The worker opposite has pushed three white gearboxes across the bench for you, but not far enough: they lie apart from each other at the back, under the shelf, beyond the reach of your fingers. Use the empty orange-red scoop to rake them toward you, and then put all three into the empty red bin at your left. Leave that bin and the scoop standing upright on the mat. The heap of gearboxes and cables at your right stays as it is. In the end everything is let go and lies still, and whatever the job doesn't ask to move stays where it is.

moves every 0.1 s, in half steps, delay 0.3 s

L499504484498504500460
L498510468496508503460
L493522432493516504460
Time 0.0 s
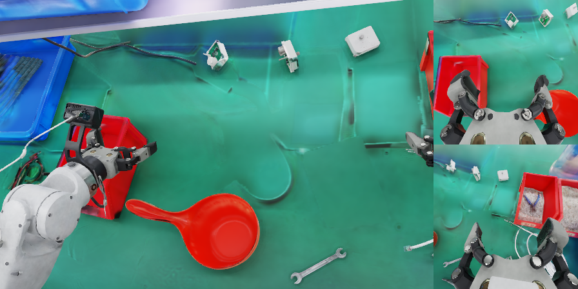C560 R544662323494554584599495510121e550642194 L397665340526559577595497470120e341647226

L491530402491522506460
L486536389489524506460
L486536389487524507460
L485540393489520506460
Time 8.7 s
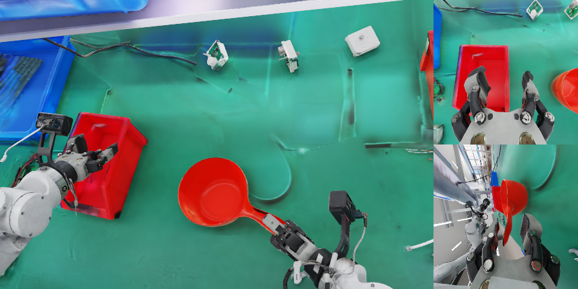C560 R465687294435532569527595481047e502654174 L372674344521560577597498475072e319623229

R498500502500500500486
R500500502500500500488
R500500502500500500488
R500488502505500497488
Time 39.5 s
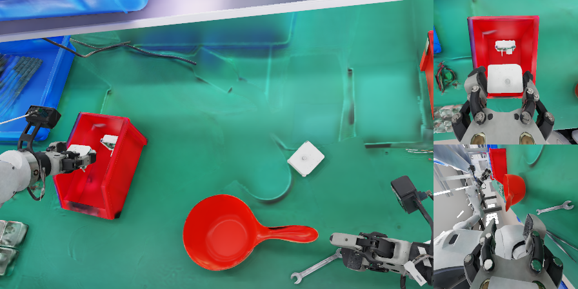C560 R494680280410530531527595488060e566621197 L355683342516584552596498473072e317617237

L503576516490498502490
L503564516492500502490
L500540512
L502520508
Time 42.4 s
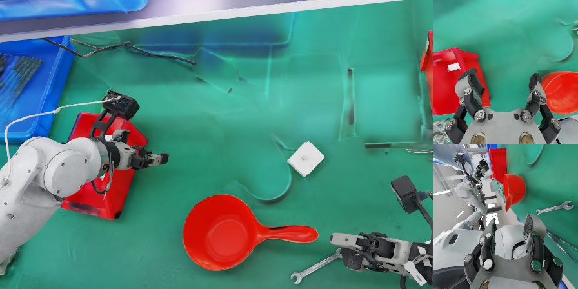C560 R494680280410530531527595488060e566621197 L405678338527585546587498452100e334632255

L642538486496522503500
L640544485495524503500
L638546485495524503500
L638548487497522505500
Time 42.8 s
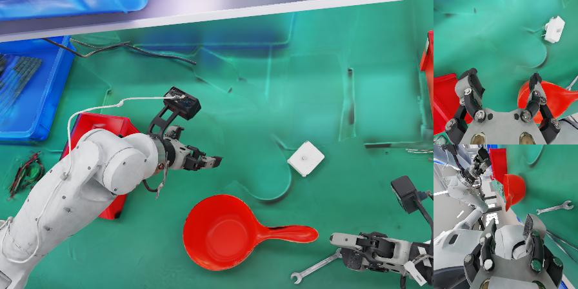C560 R494680280410530531527595488060e566621197 L434682336533585540579498439100e352639265

L626544487497520505500
L612538488496518503500e594486524
L575528495498512502500e565486518
L548518497498508502500
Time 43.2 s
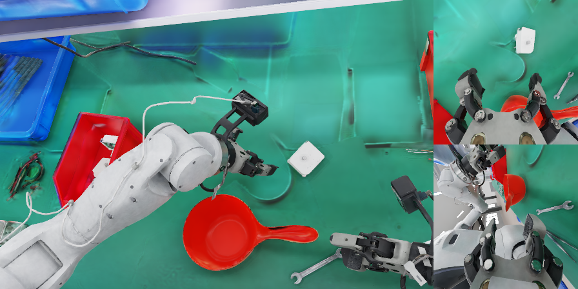C560 R494680280410530531527595488060e566621197 L462691333537587532568498427100e372641272

L520510500
L508502498
hold
hold
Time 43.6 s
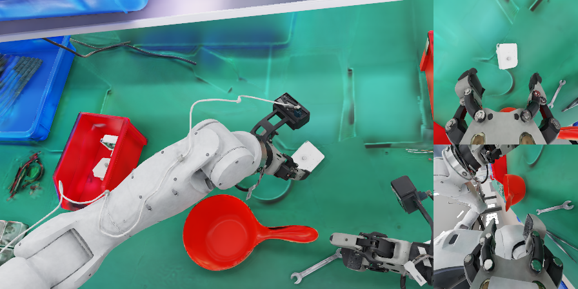C560 R494680280410530531527595488060e566621197 L477696332538588528562498422100e385639275

hold
L505514503500498500488
L510526508500494500488
L520552517500488500492
L529572523498486500500
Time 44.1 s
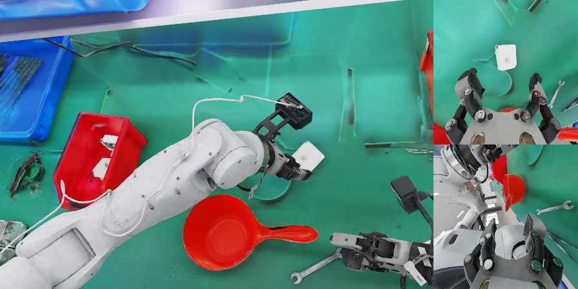C560 R494680280410530531527595488060e566621197 L477696332539588528562498422099e387639275

L524574518496488503500
L518560517498492502500
L511536512
L504520507
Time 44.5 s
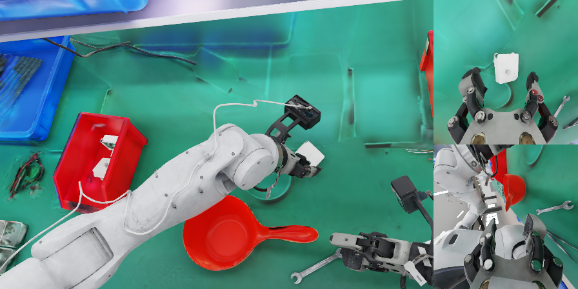C560 R494680280410530531527595488060e566621197 L482707336537588530568497426089e394639274

L501508506500500502460
L501504504500500500460
L502502502500500500460
L500502502500500500460
